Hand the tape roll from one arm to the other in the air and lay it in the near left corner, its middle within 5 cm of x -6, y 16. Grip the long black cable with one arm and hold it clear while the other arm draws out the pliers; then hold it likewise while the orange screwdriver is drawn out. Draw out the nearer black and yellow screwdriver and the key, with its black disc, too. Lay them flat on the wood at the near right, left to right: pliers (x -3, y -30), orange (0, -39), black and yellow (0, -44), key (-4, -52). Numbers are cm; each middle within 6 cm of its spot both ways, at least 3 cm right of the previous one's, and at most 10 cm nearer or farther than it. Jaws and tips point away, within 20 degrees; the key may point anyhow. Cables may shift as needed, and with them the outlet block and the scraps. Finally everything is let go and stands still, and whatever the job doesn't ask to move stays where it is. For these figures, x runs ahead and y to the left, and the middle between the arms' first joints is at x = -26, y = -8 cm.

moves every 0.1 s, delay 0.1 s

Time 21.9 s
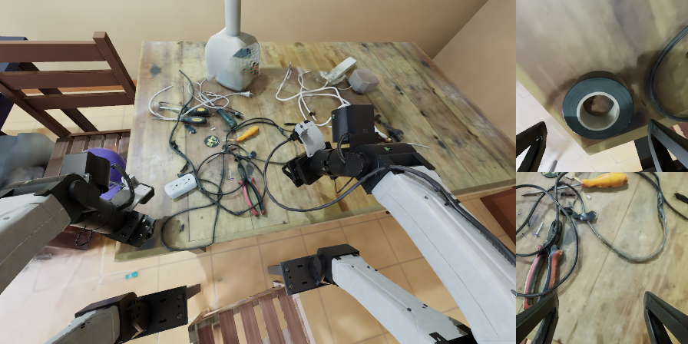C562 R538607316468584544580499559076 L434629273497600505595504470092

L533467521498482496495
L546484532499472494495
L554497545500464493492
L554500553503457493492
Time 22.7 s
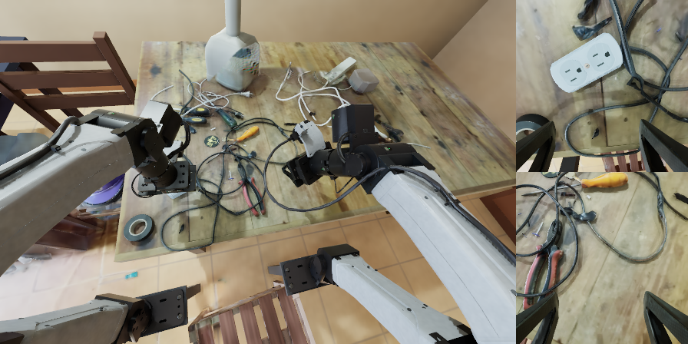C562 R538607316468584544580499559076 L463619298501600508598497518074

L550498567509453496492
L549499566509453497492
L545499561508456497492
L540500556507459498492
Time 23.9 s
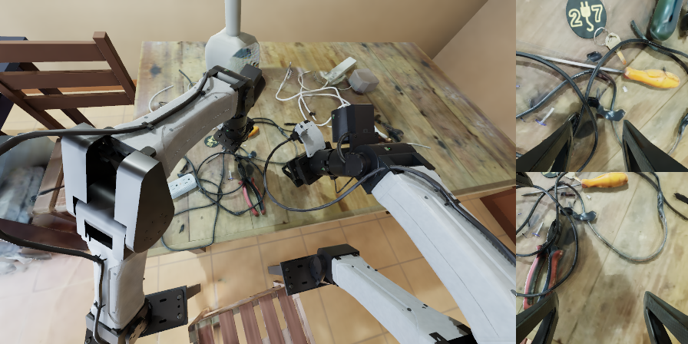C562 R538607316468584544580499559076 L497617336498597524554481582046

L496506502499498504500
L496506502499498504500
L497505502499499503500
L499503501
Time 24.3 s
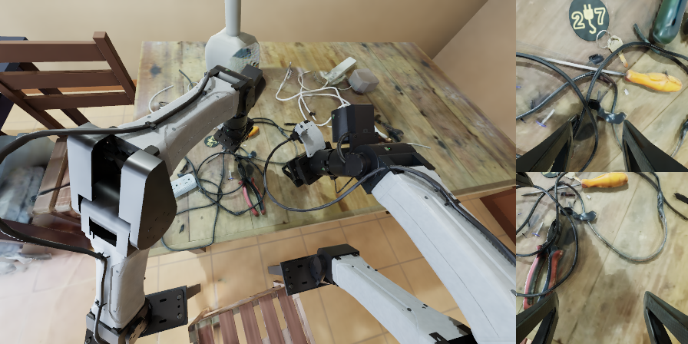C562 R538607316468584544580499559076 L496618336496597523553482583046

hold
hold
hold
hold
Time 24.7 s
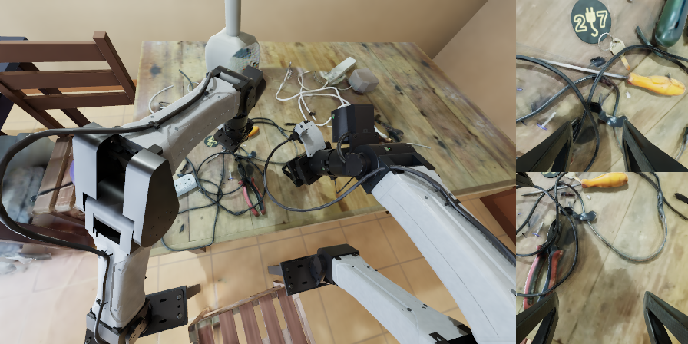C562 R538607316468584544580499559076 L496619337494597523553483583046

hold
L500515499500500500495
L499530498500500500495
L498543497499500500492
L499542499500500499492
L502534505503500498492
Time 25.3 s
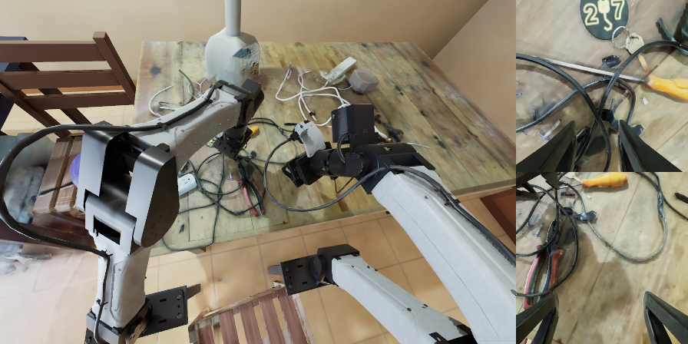C562 R538607316468584544580499559076 L494627334493598520553487584037

L503525506503500498495
L502520505502500498500
L501513503
L500510501
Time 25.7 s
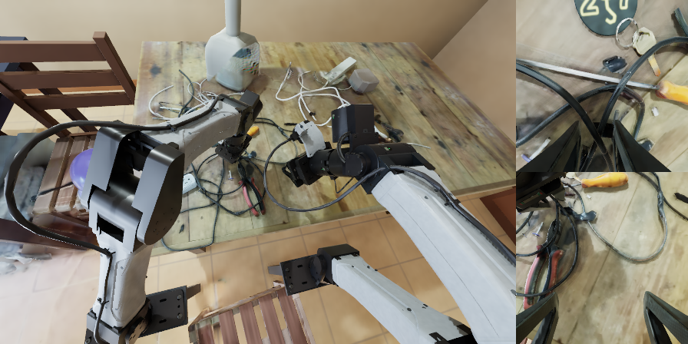C562 R538607316468584544580499559076 L495634336494597522553485583031

L499508499500500499495
L499508498500500500495
L498508497499500500492
L498507497499500500492
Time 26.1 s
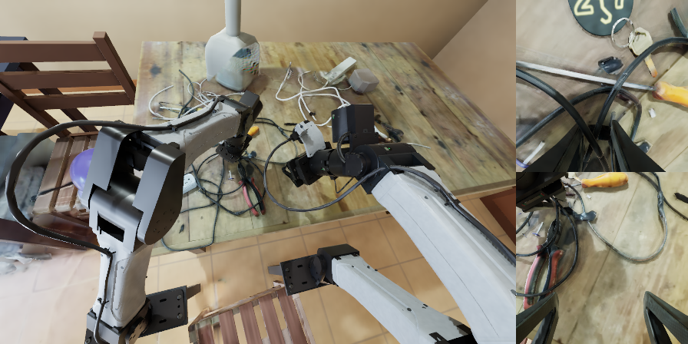C562 R538607316468584544580499559076 L495635336494597523553483583025

L498506498499500500492
L499503499500500500492
L500502500500500500492
L500501499500500500494
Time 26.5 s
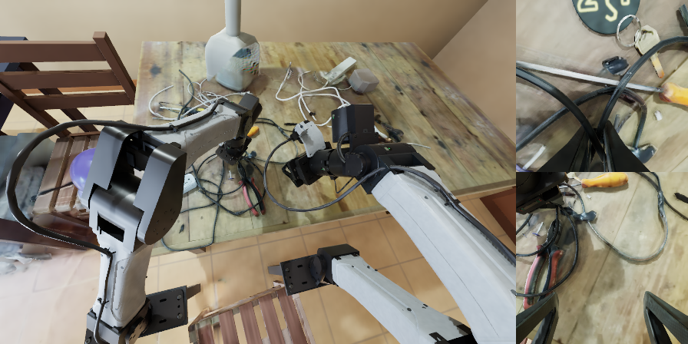C562 R538607316468584544580499559076 L495636336494597523553484583013

L499500499500500500495
L499500499499500500495
L499499500500500500495
hold
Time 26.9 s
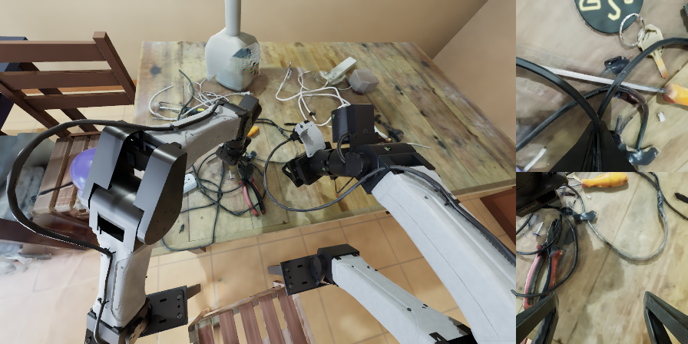C562 R538607316468584544580500559076 L495637335494597522553484583004

L501498500
hold
L500476500500500500506
L500453499
L501454501
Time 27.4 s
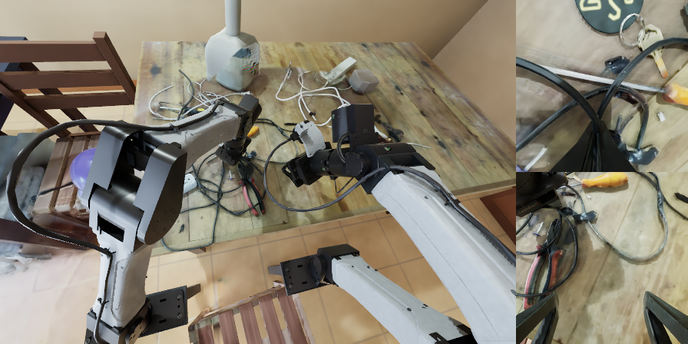C562 R538607316468584544580500560076 L495635335494597522553485583004

L501464501
L498480497
L498485496
L499484499
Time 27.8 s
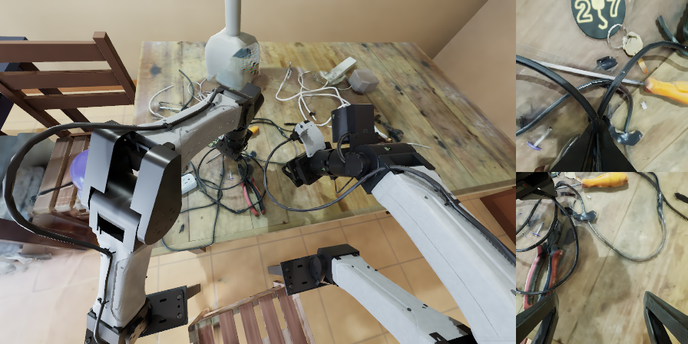C562 R538607316468584544580500560076 L495629336493598521553486584004

L501484501
L501485503503500498500
L502489504503500498500
L502494503
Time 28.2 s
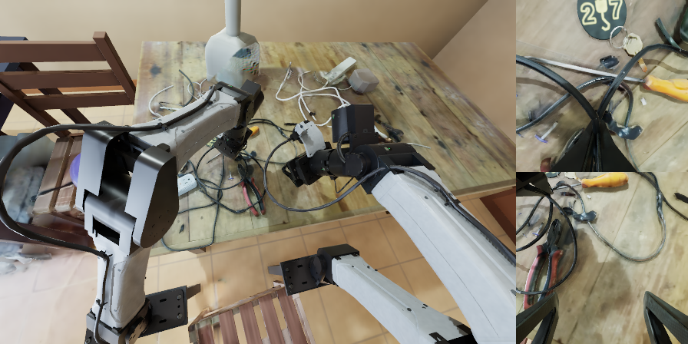C562 R538607316468584544580500560076 L495626335494597522553485583004

L502499502
L501502502
L501502502
L501502501
L501502500
hold
L501502500
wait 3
L495495502
L490488504
L479473509500501500500
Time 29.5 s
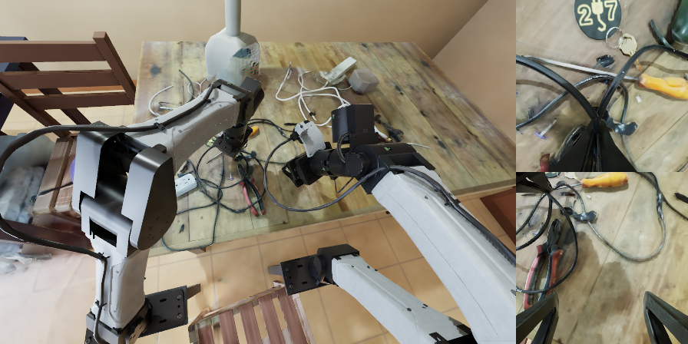C562 R538607316468584544580500560076 L495624336495597523553483583004

L466460514501502501500
L451462521502507501500
L443470523503511502500
L440480525504516503500
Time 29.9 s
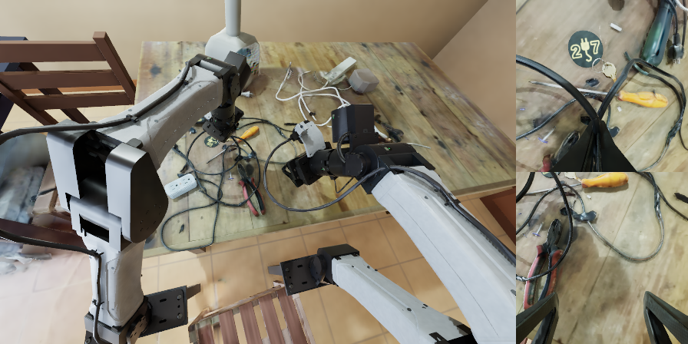C562 R538607316468584544580500560076 L486614343497596527553478582004

L442484529506520502500
L449483531508521502500
R499501500 L455483533510522501500
R489507497497503499500 L465488530509519501500
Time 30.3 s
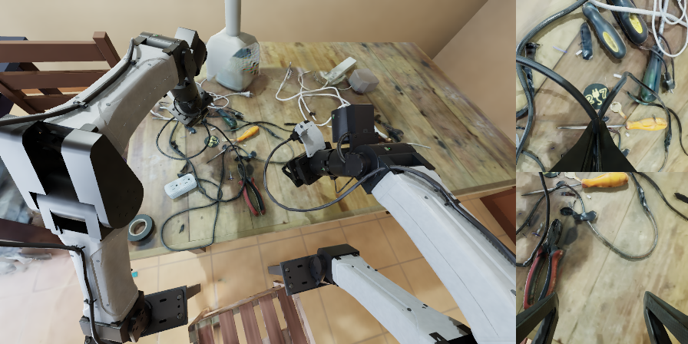C562 R538607315468584544580500560076 L466609350500595531563476573004

R479513494495505498500 L473495526507517501500
R465524490492510495495 L482503521504514501500
R459532490490516493495 L487510516502511501500
R458535492490520492500 L493513511500507501500
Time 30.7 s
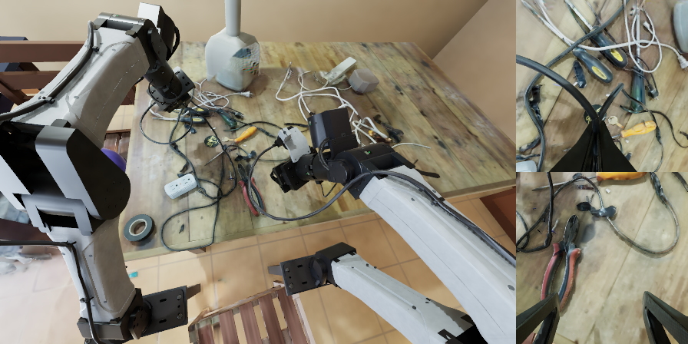C562 R527612311469587537579502562074 L457603357505592539573469562004

R463533497491523492500 L496512508500504501500
R472525502495523494500 L497511507
R474515507498521495500 L497511507
R480504511502517498500 L497511507
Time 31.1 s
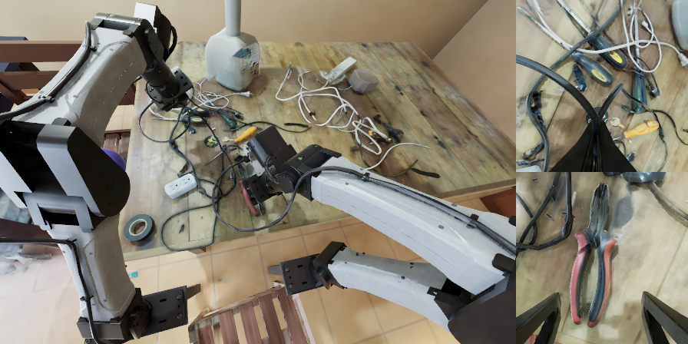C562 R514625304482595526585502553073 L457604358506592539575470559004

R484499513503514500500 L498511506
R493497513504511500500 L497511506
R497496512504508499500 L498508504
R498495512504505499500 L499504502
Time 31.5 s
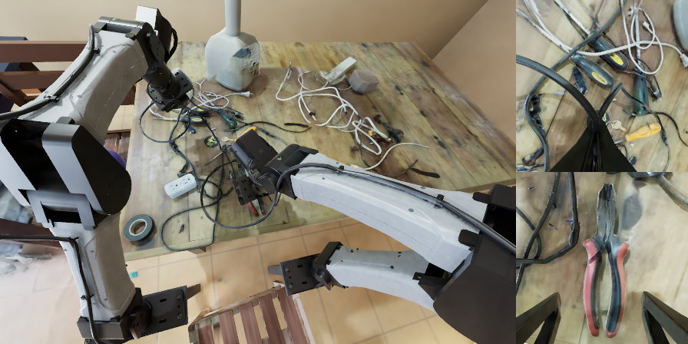C562 R510627304485595526590502544073 L456606359506592539576470558004

R498495511504503499500
R498495511504503499500
R498496510504503499500
R498496509503502499500
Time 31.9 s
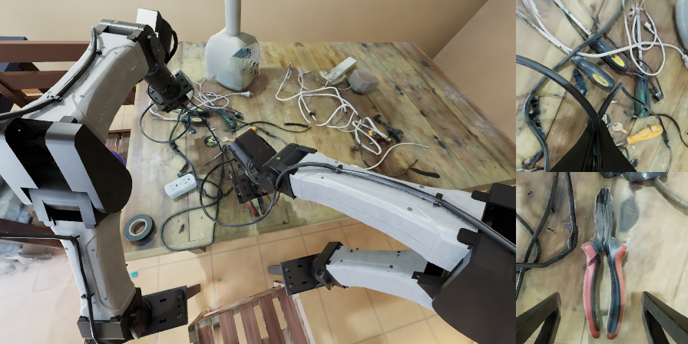C562 R510626305486595528591501542073 L456606359506592539576470558004

R499498506
R500499503
hold
hold
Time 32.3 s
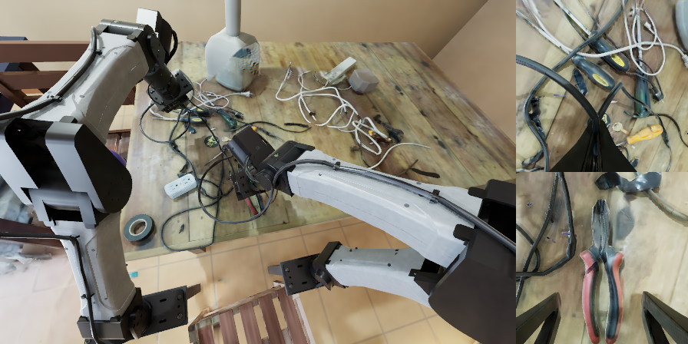C562 R510626307487595530591499540073 L456606359506592539576470558004

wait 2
R500515502500501501495
R500530504500503501495
R501534503499503500495
R502535501
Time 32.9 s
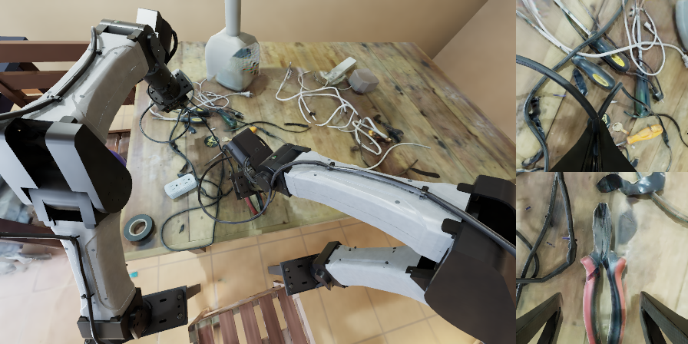C562 R509629307487594530592500540068 L456606359506592539576470558004

R500527504
R500521504
R502517502
R503511501
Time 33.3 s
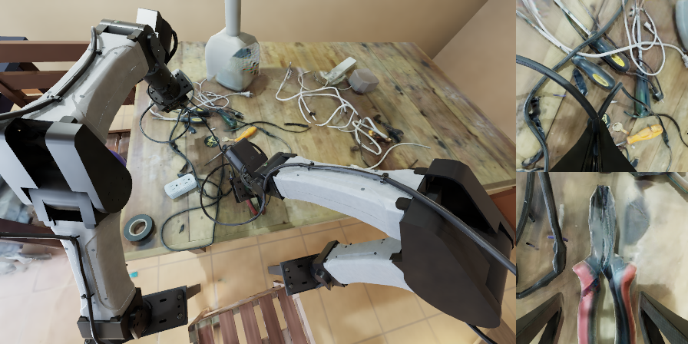C562 R508637308488595530592500539067 L456606359506592539576470558004

R504508500
R505508498499501500495
R507508497499501499495
R508508496498501499490
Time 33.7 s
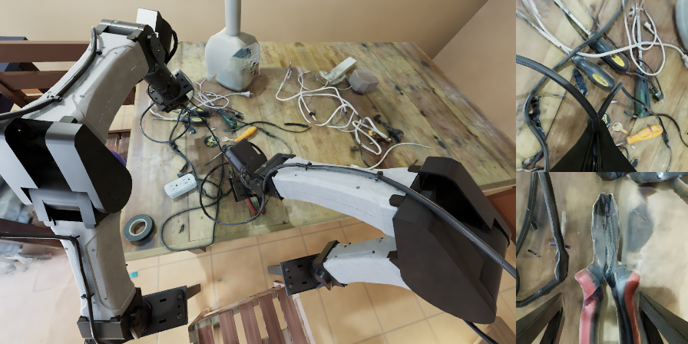C562 R507638309486594532592500539064 L456606359506592539576470558004

R507508495498501499490
R505507495498500499490
R502504496499500500490
R500501498499500500490
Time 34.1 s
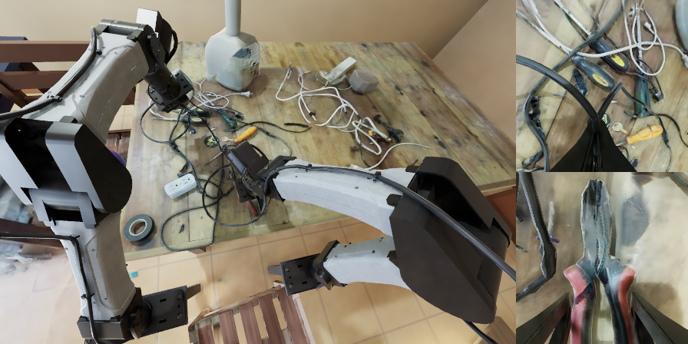C562 R509639309488594531592499538051 L456606359506592539576470558004

R499500499499500500490
R499500499499500500490
R499500499499500500495
R500500499499500500495
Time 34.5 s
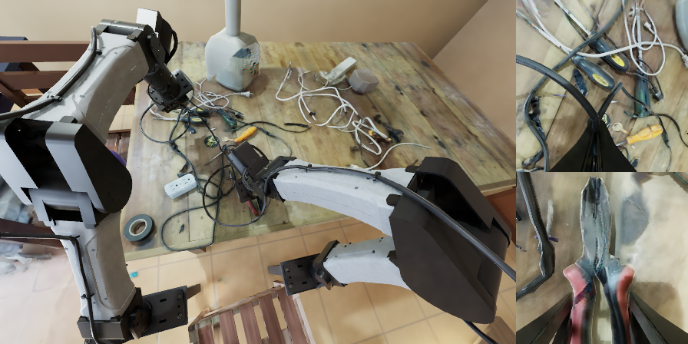C562 R509640309488594531593499538048 L456606359506592539576470558004

R500490499500500500495
R500480499500500500505
R500470499
R499461501
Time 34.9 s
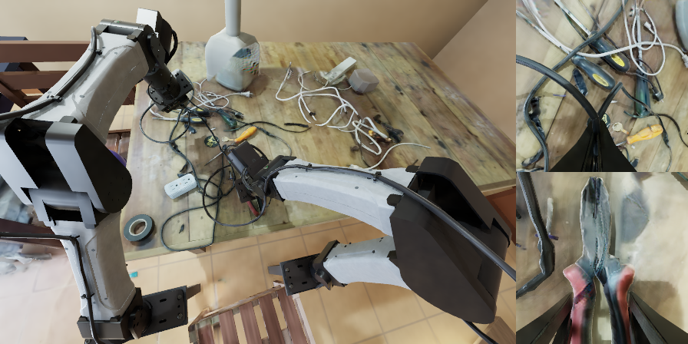C562 R510639308489595529593499538048 L456606359506592539576470558004

R497464505503500502500
R494469508505500504500
R494477508505500504500
R495481507505500503500
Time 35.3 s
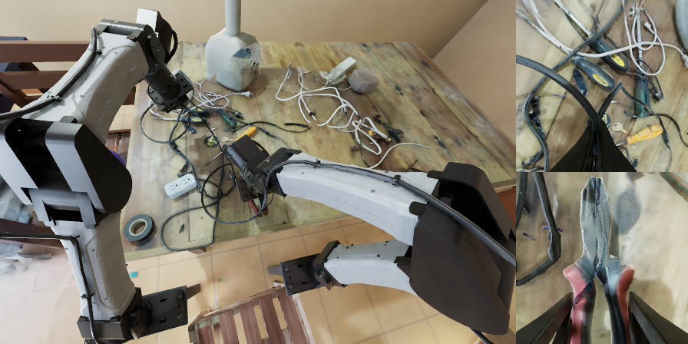C562 R511635306491596526592499538048 L456606359506592539576470558004

R493481509505500504500
R492480510506500504500
R492482510506500504500
R494486508505500503500
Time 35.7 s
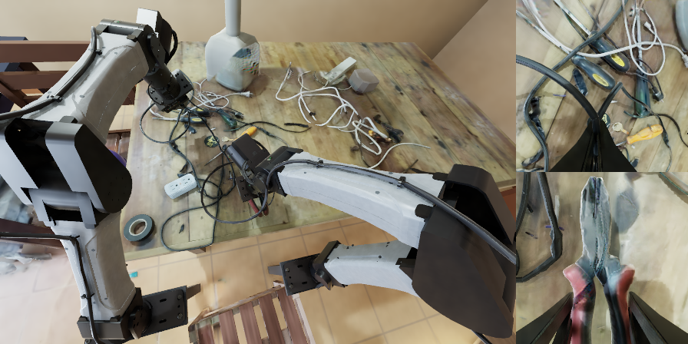C562 R510632307490596527592499538048 L456606359506592539576470558004

R498494505503500501500
R501499503
R501501502
hold
